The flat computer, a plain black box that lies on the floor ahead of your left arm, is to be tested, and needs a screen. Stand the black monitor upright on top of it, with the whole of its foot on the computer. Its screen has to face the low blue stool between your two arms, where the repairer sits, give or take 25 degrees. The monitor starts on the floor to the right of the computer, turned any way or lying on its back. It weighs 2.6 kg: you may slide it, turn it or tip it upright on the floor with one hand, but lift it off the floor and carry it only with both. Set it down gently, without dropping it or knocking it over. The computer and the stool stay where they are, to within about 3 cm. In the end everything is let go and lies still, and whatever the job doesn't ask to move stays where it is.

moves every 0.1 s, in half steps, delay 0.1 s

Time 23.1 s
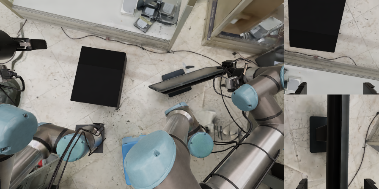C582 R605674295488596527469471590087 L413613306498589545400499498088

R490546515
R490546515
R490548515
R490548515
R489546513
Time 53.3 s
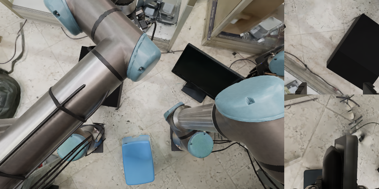C582 R646685287491595471445471422044 L490629323493599507410496456088

L550516491496492505500
L527508494
L512504498
L506502499
hold
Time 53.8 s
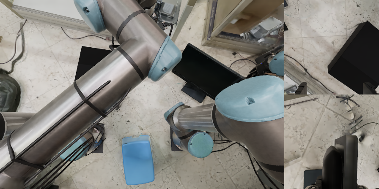C582 R646685287491595471445471422044 L498631322490599504412493453088

hold
L511500503
L534502511496496497500
L571504525494490497500
L614512537487484493500
L660522551483478494500
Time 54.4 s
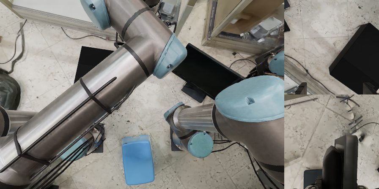C582 R646685287491595471445471422044 L502632323490599503413493451088

L700538561477472492500
L733558566473468492500
L753582566468464492500
L699572550475470496500
L702590544473470497500
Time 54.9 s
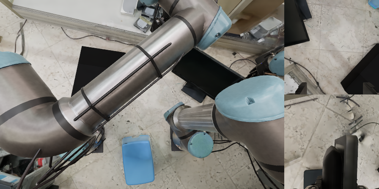C582 R646685287491595471445471422044 L532638332495599490421490440088

L701608538473468497500
L710630533471466498500
L710646526470464499500
L694652516470464500500
L669646508471468502500
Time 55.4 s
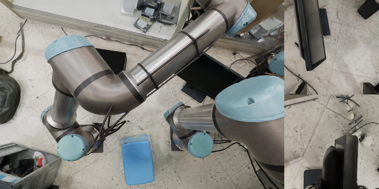C582 R646685287491595471445471422044 L563654337499597475432481430088

L632628500476472502500
L593600499481480503500
L560564497489488501500
L533538498494494501500
L516520500
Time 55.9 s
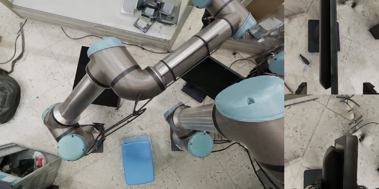C582 R646685287491595471445471422044 L582671338502593464441472424088

L507510501
L503506501
hold
hold
hold
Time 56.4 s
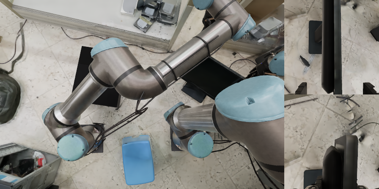C582 R646685287491595471445471422044 L584674338502593463442471424088

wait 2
L501510497
L501522493
L500532488
L501536486
L502538483
L502540483
L503534485
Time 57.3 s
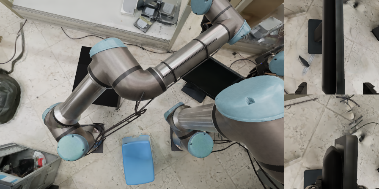C582 R646685287491595471445471422044 L584679336502593463442471424088

L503534485
L503534485
L503536485
L503536485
L503534485499500498500
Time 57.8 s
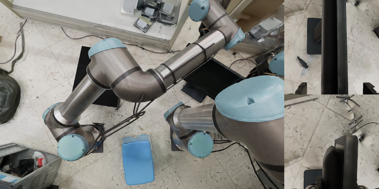C582 R646685287491595471445471422044 L584685334502593463442471424088

L504532486
L502530487
L503526489
L502518492
L502510495500500500460
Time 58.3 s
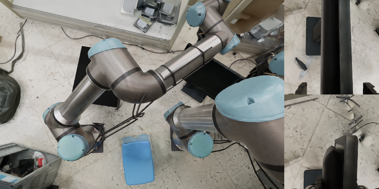C582 R646685287491595471445471422044 L584691332503593463442471424088

L501502497500500500460
L501498497500500500460
hold
L501496497500500500460
L499496498500500500460
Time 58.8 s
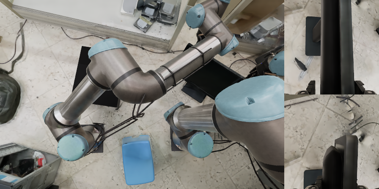C582 R646685287491595471445471422044 L584692332503593463442471424057

L500496500500500500460
L500496500500500500460
L500498500500500500460
L500498500500500500460
L500498500500500500460
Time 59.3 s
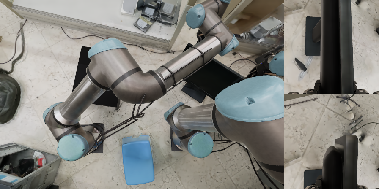C582 R646685287491595471445471421044 L584692332503593463442471424046

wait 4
R501498497501502502490 L502492499
R503494496 L503488496
R504492495502504504490 L504484495501498502490
R508490493 L509480495
R511488494504504503490 L509478495
R511488494 L509480495503500501490
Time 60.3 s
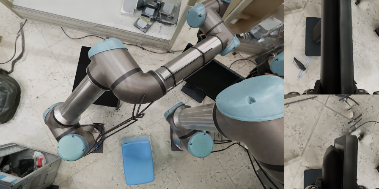C582 R646685287489595471445470422044 L584691331502593463443470424046

R510488497 L509482495
R510488497503504501490 L507482496
R510488497 L507484496503500501490
R508488498 L507484496
R508488498 L505484497
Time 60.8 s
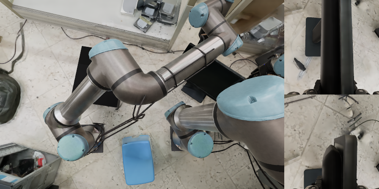C582 R646684286487595473444470422044 L585689330501593463443471423046

R508488498 L505486497
R508490498500502500490 L505488497
R508490498 L505488497501500502490
R508490498 L505488497
R508490498503502501490 L505488497
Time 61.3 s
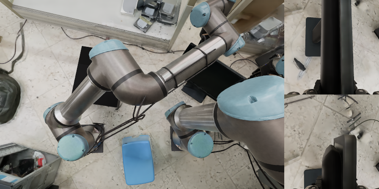C582 R647684286486595473444470423044 L586687330500593464443471423046

R508492498 L505490497
R506492499 L505494497
R506492499 L504496498
R506490499 L504496498501500502490
R506492499500502500490 L504498498
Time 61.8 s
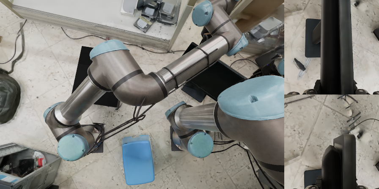C582 R647683285485595474444470423044 L586685330500593464444471423046

R506494499
R504496500
R503498501 L500504500
L500506500
L500506500
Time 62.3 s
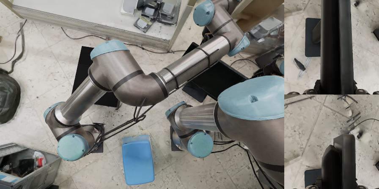C582 R648682285485595474443471423044 L587684329499594465444471423046

L500504500
hold
hold
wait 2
R495496498500498500490 L491496496500498500490
R487492498500494500490 L481492490500494500490
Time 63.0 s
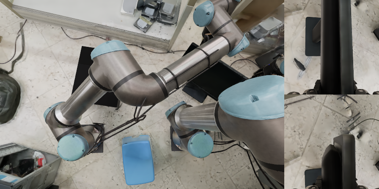C582 R648682285485595474443470424044 L587685329499594465444470423046

R483488498500492500490 L471486484500492500490
R477484496500490500490 L464480481502490499490
R474484498500490500490 L461480478502490499490
R474484498500488500490 L460478477502488499490
R474484498500488500490 L458478478502488499490
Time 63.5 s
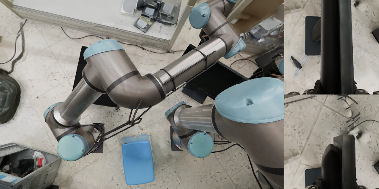C582 R646681285486595473446470421044 L583684327500594465447470421046

R474484498500488500490 L458478478499488498490
R478486498500492500490 L467482482499490498490
R476488497500492500490 L466484484499492498490
R474488498500492500490 L464484485500492500490
R470490499500492500490 L460484486500492500490
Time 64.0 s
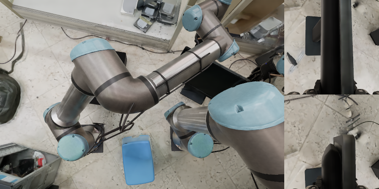C582 R642679285488595473450470419044 L577682323502594465451470418046

R466490500500492500490 L456484486500492500490
R465490499500492500490 L455484484502492499490
R463488500500492500490 L453484485502492499490
R463488500500492500490 L453484485502492499490
R465488499500492500490 L455484484500492500490
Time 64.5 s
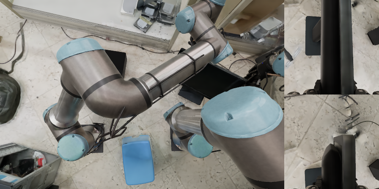C582 R638677285489595472453470417044 L571681321504594465454471416046

R464488501500492500490 L454484487500492500490
R464488501500492500490 L454484487500492500490
R463488502500492500490 L452484488500492500490
R461488503500492500490 L453484489500492500490
R461488503500492500490 L451484490500492500490
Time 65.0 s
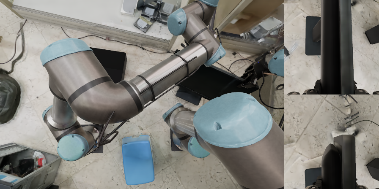C582 R632675286490595472457470415044 L564679318505594465458471414046

R459488504500492500490 L451484490500492500490
R459488504500492500490 L451484490500492500490
R461490503500494500490 L451486490502492499490
R462490505500494500490 L452486492502492499490
R460490506500494500490 L452486492502492499490
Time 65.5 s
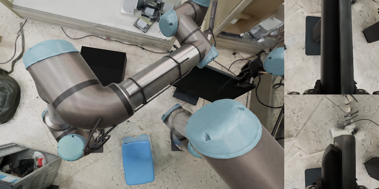C582 R626674287491595471460470413044 L557677317506594465461470413046

R460488506502494499490 L450484493500492500490
R458488507502494499490 L450484493500494500490
R458488507502494499490 L450484493500494500490
R458488507500494500490 L450484493500494500490
R458488507500494500490 L450484493500492500490
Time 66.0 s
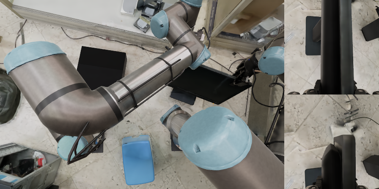C582 R620672288492595471463470412044 L550675315508594466464471411046

R458488507500492500490 L450484493500492500490
R466490505 L460486494500494500490
R466490505 L460486494500494500490
R464490506500494500490 L459486495
R463490507 L457486496500494500490
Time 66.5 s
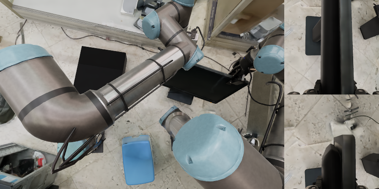C582 R615671289493595471466470411044 L544674314509594466467471410046

R461488508500494500490 L454486496500494500490
R458488507500494500490 L451484495501494497490
R456488508500494500490 L451484495501492497490
R456486508500494500490 L450484496502492499490
R457486510500494500490 L451484495502492499490
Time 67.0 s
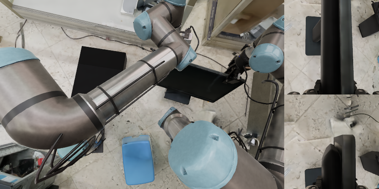C582 R609669290494595471469470410044 L537672313510594466470471409045

R457486510500494500490 L451484495500494500490
R457486510502494499490 L451484495500494500490
R457486510502494499490 L450484496500494500490
R457486510502494499490 L450484496500494500490
R457486510500494500490 L450484496500494500490
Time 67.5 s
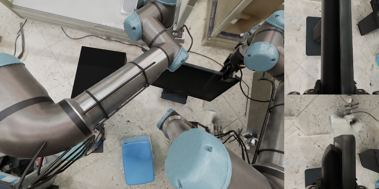C582 R603668292495595470472470409044 L530670313511594467473471408045

R457486510500494500490 L449486494500494500490
R456486508500494500490 L449486494500494500490
R459486509 L451486495500494500490
R459486509500494500490 L451486495500494500490
R457486510 L451486495500494500490
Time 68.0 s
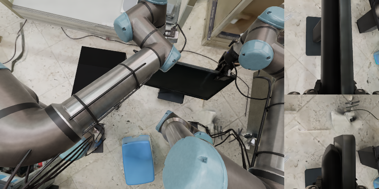C582 R596666293496595470475470408044 L523669312512594467475471408045

R457486510502494499490 L451484495500494500490
R456486508502494499490 L450484496500494500490
R455486509502494499490 L450484496500494500490
R455486509502494499490 L450484496500494500490
R456486511500494500490 L450486496500494500490
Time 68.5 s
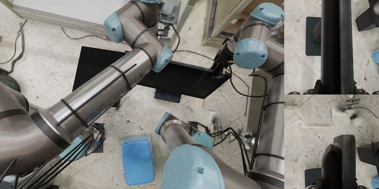C582 R590664294497595470477470407044 L516667311513594467478471407045

R459486509 L453486494
R459486509500494500490 L453486494500494500490
R457486510 L451486495
R457486510500494500490 L451486495500494500490
R456488511 L450486496500494500490
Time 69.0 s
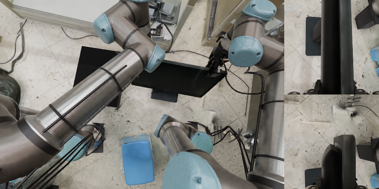C582 R583662296498595470480470407044 L509665310514594468481471406045

R456488511500494500490 L450486496500494500490
R455488509 L450486496500494500490
R455488509500494500490 L450486496500494500490
R455486509 L450486496500494500490
R464490509 L460488497
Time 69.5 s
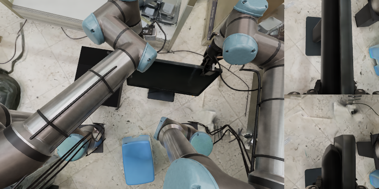C582 R576660297499595470483470406044 L502663310515594468484471406045

R464490509500496500490 L460488497
R462490510500496500490 L457488496500494500490
R459488509500494500490 L454488496
R457488510 L452486497
R456486511500494500490 L450486496500494500490
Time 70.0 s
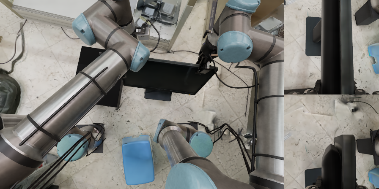C582 R570659299499595470485470406044 L496662309516594468486471405045

R456486511 L450486496
R454486512501494502490 L448486497500494500490
R453488510 L448486497501494502490
R464490509 L460488497
R464490509500496500490 L460488497
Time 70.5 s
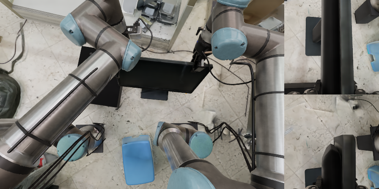C582 R564657300500595470488470405044 L489660308517593469489470405045

R464490509 L458488498500496500490
R459488509500494500490 L455488497500494500490
R457488510 L453486498
R456488511 L451486498500494500490
R454488512500494500490 L451486498
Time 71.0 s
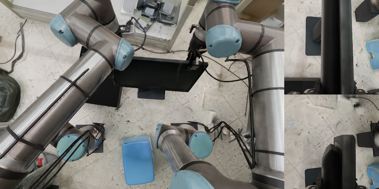C582 R558655302501595470490471405044 L483658308518594469491471405045

R454488512 L451486498500494500490
R454488512500494500490 L448486497
R464490509 L460488497
R464490509 L460490497500496500490
R464490509500496500490 L461490499
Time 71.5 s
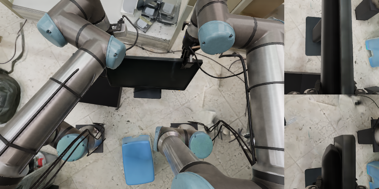C582 R551654303502596470493471405044 L476656308519594470494470405045

R460490511 L456488499500494500490
R458488512500494500490 L453488498
R456488511 L451488498
R454488512 L451486498501494502490
R454488512500494500490 L449486498
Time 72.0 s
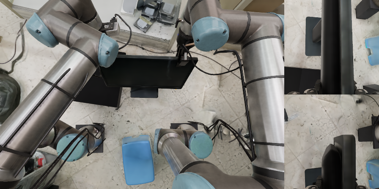C582 R545652305502596471495471405044 L470655308519593470496470405045

R454488512 L449486498501494502490
R464490509 L461490499
R464492509500496500490 L461492499
R462494510 L459494500500496500490
R458496512500496500490 L456496499
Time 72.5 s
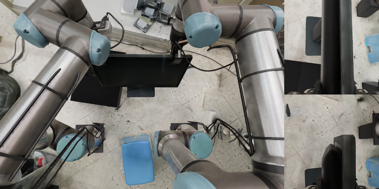C582 R539651307503596471497471404044 L464653307520594471498471404045

R455498513500494500490 L452496499500494500490
R455498513 L452496499
R453498514 L449496498
R452498513500494500490 L449496498500494500490
R452498513 L449496498
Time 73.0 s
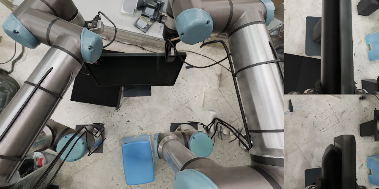C582 R532650309504596471500471404044 L457653308521594471501471404045

R460498511 L458496498
R463498511500496500490 L459496500500496500490
R461498512 L459498500
R459498513500496500490 L456498499500494500490
R455498513500496500490 L453498501
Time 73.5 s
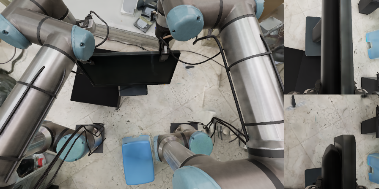C582 R526650310505596471502471404044 L451653308521594472503471404045

R455498513500494500490 L452496499
R453498514 L450496500500494500490
R453498514 L450496500
R455498513498496501490 L453496501
R455498513498496501490 L453496501501494502490
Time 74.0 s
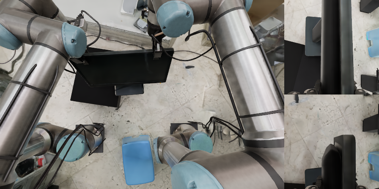C582 R519650312505596471504471404044 L444653308522593472505470405045

R455498513500496500490 L453496501
R455498513500494500490 L453496501
R455498513 L451496502500494500490
R453498514 L451496502
R453498514500494500490 L452496504
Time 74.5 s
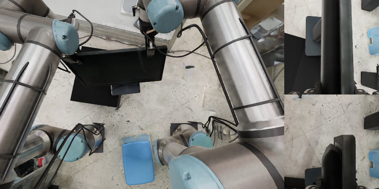C582 R512650315506596471507471405044 L437652308523594473508471405045

R454498516 L452496504500496500490
R456498515 L454496503500496500490
R456498515500496500490 L454496503501494502490
R456498515500496500490 L454496503
R456500515 L454496503
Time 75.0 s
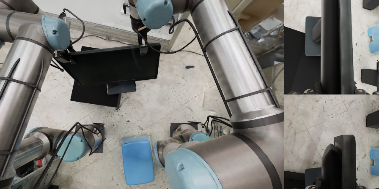C582 R505649317507596471509471405044 L430652308524594474510471405045

R453500514500496500490 L452498504500494500490
R453500514 L452498504
R453498514500494500490 L452498504
R454498516 L452498504500496500490
R456498515 L454496503
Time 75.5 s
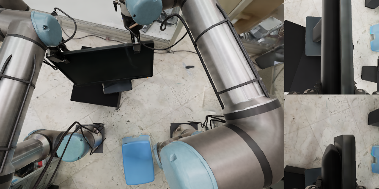C582 R498649319507596472511471405044 L424652309524594474512471405045

R456498515498494501490 L454496503500496500490
R454498516 L454496503500494500490
R454498516 L452496504
R453498514500496500490 L452498504
R453498514 L452498504501496502490
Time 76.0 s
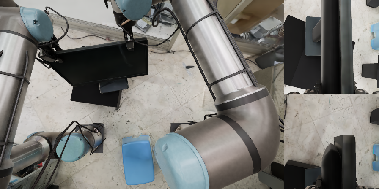C582 R491649322508596471514471405044 L417652309525593475515471406045

R453498514500496500490 L452498504501496502490
R453498514 L452498504501494502490
R454498516500496500490 L452496504
R454498516500496500490 L453496505
R454498516500494500490 L453496505500496500490
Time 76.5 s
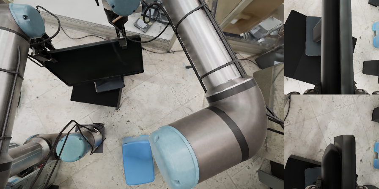C582 R484649324509596472516471406044 L410652310525594476517471406045

R454500516 L453496505500496500490
R454500516 L454498503500496500490
R456500515500496500490 L454498503500494500490
R456498515 L455498505
R459498513500496500490 L456496504
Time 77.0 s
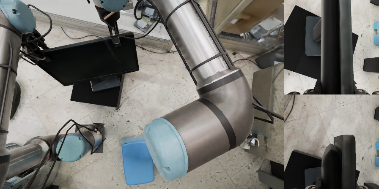C582 R477649326509596472518471406044 L403651310526594477519471406045

R461498512 L461496503
R466498512 L463496502498496501490
R475498509 L471498502
R479504507498498501490 L476502502
R483508507 L480508502
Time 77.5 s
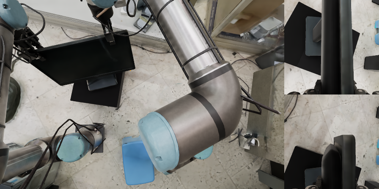C582 R471649328510596472520471406044 L398651311526594477521471407045

R483512507 L482512501
R485514506 L482514501
R487514505500498500490 L482514501
R487514505 L485514502
R489512504 L487512501
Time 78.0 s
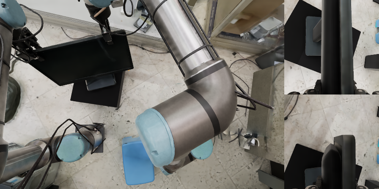C582 R469650329510595472521470407044 L396653311526594477522471407045

R491512505 L487512501500498500490
R491510505 L488510500
R493510504 L488510500
R493508504 L491508500
R495508503 L491508500
